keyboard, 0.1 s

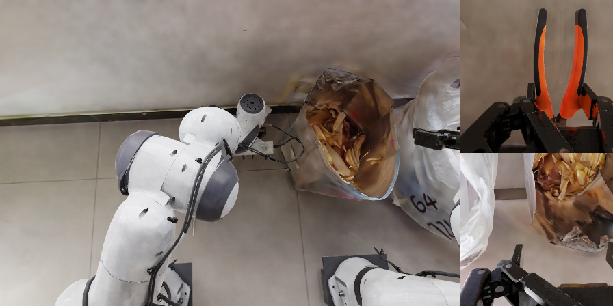R 436 582 199, -1 88 47, -100 1 -3, 87. L 65 1099 346, 0 100 0, -100 0 -8, 50. Camera 1163, 0 97 26, 100 0 0

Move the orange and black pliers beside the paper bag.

L> d1 f7 w3 x40
